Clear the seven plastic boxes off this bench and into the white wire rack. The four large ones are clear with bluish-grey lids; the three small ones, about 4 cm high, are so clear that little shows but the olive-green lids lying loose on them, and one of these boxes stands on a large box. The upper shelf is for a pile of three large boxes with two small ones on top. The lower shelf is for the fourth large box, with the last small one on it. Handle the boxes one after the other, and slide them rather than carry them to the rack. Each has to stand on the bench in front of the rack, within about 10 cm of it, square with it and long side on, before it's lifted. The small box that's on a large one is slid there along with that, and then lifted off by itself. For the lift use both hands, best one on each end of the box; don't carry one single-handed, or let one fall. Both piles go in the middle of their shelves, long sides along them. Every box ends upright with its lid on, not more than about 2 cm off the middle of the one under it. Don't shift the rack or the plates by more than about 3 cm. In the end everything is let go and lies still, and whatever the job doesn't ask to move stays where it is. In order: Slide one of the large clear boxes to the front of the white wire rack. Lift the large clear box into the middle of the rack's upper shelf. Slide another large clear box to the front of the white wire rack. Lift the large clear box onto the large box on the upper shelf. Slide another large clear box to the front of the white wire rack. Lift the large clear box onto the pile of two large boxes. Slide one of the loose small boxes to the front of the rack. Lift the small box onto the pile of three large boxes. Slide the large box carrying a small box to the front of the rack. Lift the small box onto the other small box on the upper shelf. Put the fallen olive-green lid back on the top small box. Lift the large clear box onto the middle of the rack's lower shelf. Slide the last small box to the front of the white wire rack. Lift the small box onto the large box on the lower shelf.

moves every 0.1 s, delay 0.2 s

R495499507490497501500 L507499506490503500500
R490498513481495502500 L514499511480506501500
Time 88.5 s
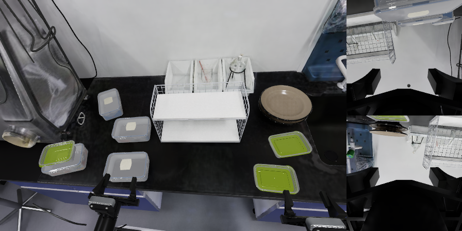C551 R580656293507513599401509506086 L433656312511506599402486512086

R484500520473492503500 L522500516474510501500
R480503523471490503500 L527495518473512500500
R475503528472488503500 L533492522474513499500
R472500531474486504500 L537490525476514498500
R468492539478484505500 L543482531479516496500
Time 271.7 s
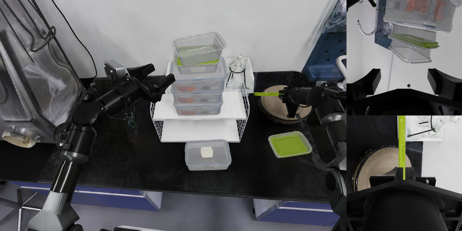C551 R598647386495563577505423563003 L482579357576496565437516576085

R504462485520497506498
R501456483520496506498
R500451481521495506498
R501448479521495505498
R501447478521495504498
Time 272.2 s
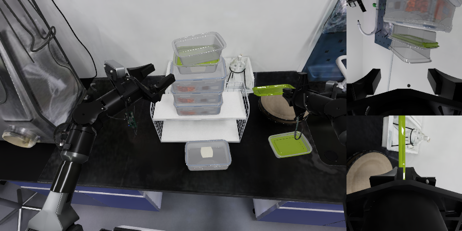C551 R595634378483543589492410542003 L482579357576496565437516576085

R501464486513497507498
R502480494507500510498
R502493499502502513498
R503497501500502513498
R503497501499502514498
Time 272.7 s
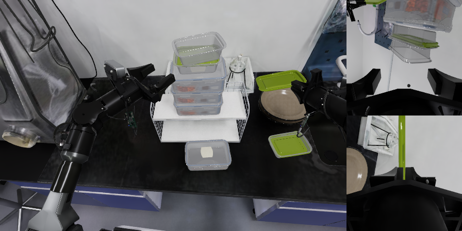C551 R594621372478528594482405524003 L482579357576496565437516576085

R503496502500503514498
R502496502500502512498
R501497502500501509498
R501500501499501505498
hold
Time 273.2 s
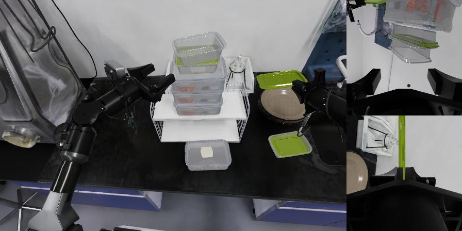C551 R595620372478525594493403524003 L482579357576496565437516576085

R500501502
hold
hold
hold
hold
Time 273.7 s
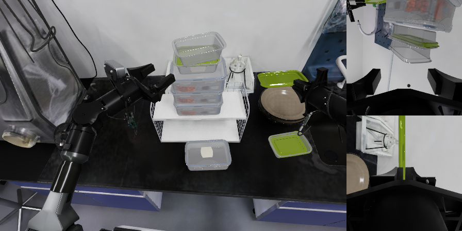C551 R596620373479525594495403524003 L482579357576496565437516576085

hold
R494482492503498501498 L511501500
R488462485506497502498 L522503500
R485446479509497503498 L530504500500499501500
R484436476511497503498 L532506503
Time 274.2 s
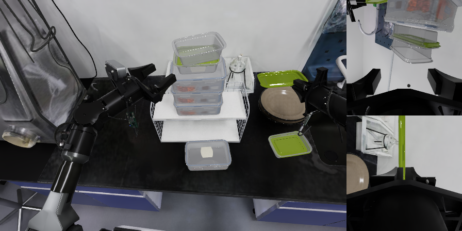C551 R594618372477524594495403523003 L486578356577495564437516576085

R485436475511498503498 L532506504500497501500
R485438476510498503498 L531503504502497501500
R485442482508499503498 L526499505503496501500
R483445488506500502498 L522496506503496501500
R482448493505501502498 L518495507503497500500
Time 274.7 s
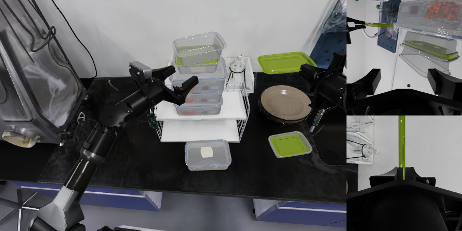C551 R587590363472509595498400509003 L501582356577497564437515576085

R480449495505501502498 L516495507502498499500
R474455500505501502498 L515497507502499500500
R470462507505501502498 L515497507501499500500
R465476517505502502498 L508495505
R464485523505503502498 L502493503503498500500
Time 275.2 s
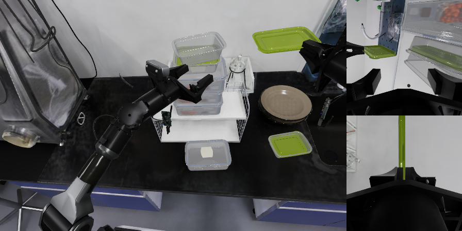C551 R575571360468504595498400503003 L509583358577498563438517576085

R464489526507503502498 L497491502504497500500
R464487526509504502498 L496490501504497500500
R463485524510504502498 L496490501504497500500
R463483521512504502498 L495490501504497500500
R469487515510502502498 L496491501504498500500
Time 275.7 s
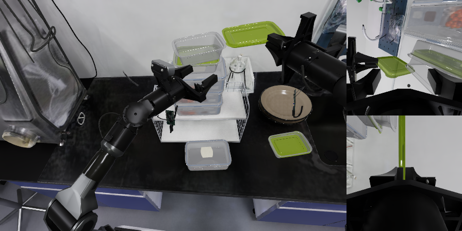C551 R552571369464503593499400503003 L510584358577498564438518576085

R474490510508501502498 L497493500503499500500
R477494506506500502498 L498495500
R478496504505500502498 L498497500
R488491502507502501498 L499498500
R498486502508503501498
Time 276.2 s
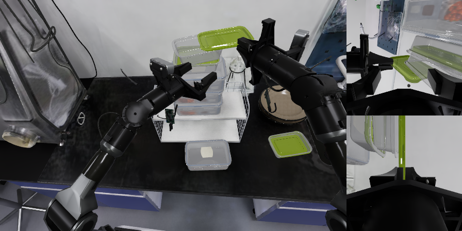C551 R538576372458506591500400506003 L510582359576496565437516576085

R506483502509504501498
R507483503509504501498
R507483503509505501498
R507483503509505501498
R507484503509504501498
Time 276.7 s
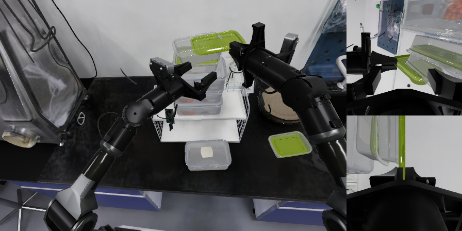C551 R537576372458506591500400506003 L510582358576496565437516576085

R505487501507503501498
R503490500505502501498
R502493499503501501498
R501495498
R500497498
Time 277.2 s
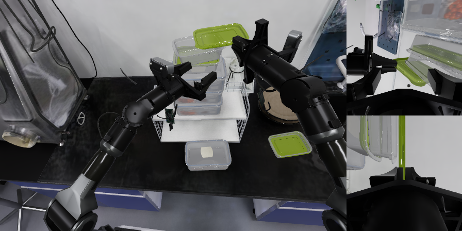C551 R538573373462499592501400499003 L510582358576496565437516576085

R500498498
R500498498
R501498499
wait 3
L500500502
L500500504
L500500506
L501502507
L503506509
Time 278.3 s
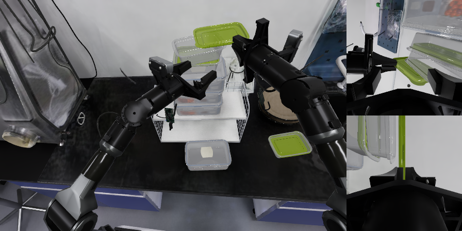C551 R538572373462499592501400499003 L509579359576494565436516576085

L504508509
L504509509
L504509509
L504509510
L504509510
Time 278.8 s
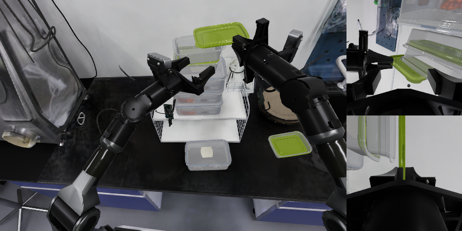C551 R538572373462499592501400499003 L509579362576494565436516575085

L504508507
L505508504
L504507501
L504507501
L504507501
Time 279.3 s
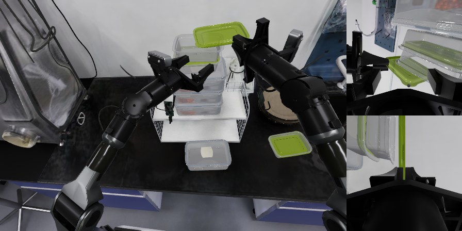C551 R538572373462499592501400499003 L509580364575494566436516575085

L504507501
L503506500
L502503500
hold
hold
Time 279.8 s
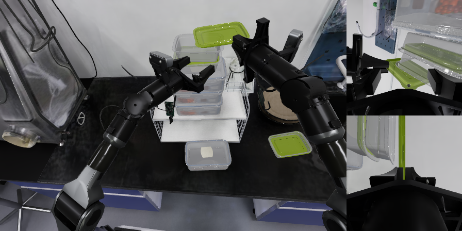C551 R538572373462499592501400499003 L509581365576496565436516576085

hold
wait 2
L495501493
L490502487
L486503481499500501500
L484500478
